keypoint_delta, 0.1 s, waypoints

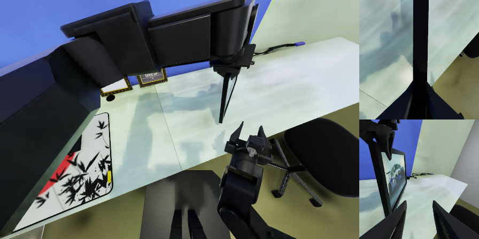R 211 293 141, 44 -9 89, 86 -24 -45, 44. L 168 242 311, 35 91 20, 87 -24 -43, 15. Base. Camera 495, -1 86 50, 100 1 0

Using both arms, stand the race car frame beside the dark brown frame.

R499501500496498503504497499 L498500500490503505515496492 B496495478
